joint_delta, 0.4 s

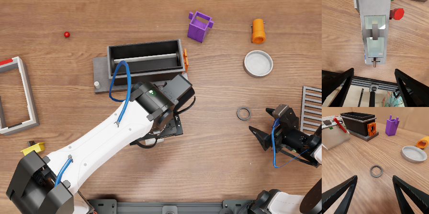R joints -39 87 27 -19 -60 -76, 260 -271 61, 62 61 -49, 70 -71 0, 76. L joints -46 94 75 -71 -2 -58, 209 46 130, 2 1 -100, 22 -98 0, 87. Camera 28 35 895, 31 -1 -95, 0 -100 1

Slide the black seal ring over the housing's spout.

R500500500500500500501 L440441444579345446500
